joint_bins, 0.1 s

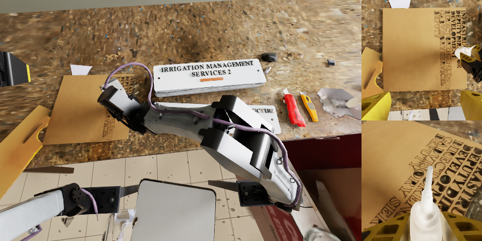R joints 61 137 99 2 16 17, 340 222 63, 61 55 -57, 62 -78 -8, 25. L joints 13 78 97 -83 5 11, 275 360 304, 44 1 -90, 2 -100 -1, 67. Camera 60 -2 557, 37 -2 -93, -4 -100 1

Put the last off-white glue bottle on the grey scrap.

128 130 128 128 129 128 54 128 128 128 128 128 128 183
